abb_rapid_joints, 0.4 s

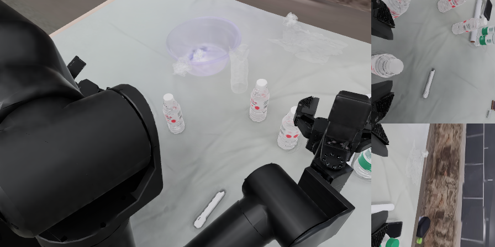R joints 14 -7 -26 -129 -6 36 37, 484 -329 289, 93 27 -25, 28 -96 2, 82. L joints 65 40 1 -165 -10 39 -36, 147 79 220, 32 -66 -68, -90 -43 0, 66. Camera 16 -397 776, 34 50 -80, 69 -71 -15
T_ROB_R: MoveAbsJ [13.7,-7.3,-25.6,-129.2,-6.0,35.6,36.9], vmax, fine, tool0;
T_ROB_R: g_MoveTo 82.4;
T_ROB_L: MoveAbsJ [64.9,39.5,0.7,-165.3,-10.2,38.6,-35.8], vmax, fine, tool0;
T_ROB_L: g_MoveTo 66.3;

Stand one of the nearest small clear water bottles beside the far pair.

T_ROB_L: MoveAbsJ [64.2,41.0,-2.7,-165.1,-12.6,38.5,-35.6], vmax, fine, tool0;
T_ROB_L: g_MoveTo 61.5;
